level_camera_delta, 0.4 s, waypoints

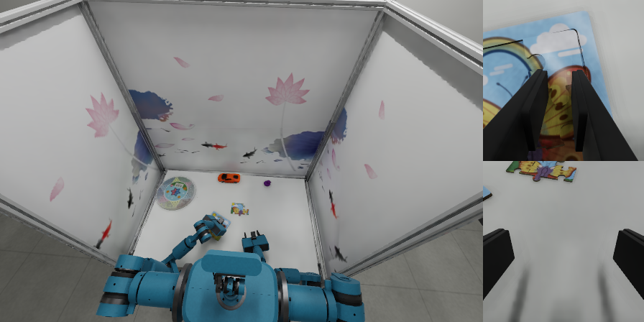R 80 1235 452, -13 63 77, 99 -1 17, 72. L -112 1276 521, 34 88 34, 70 1 -71, 17. Camera 1294, 1 76 65, 100 -1 0

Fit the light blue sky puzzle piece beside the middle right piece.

R500500500 L498499500500500500499
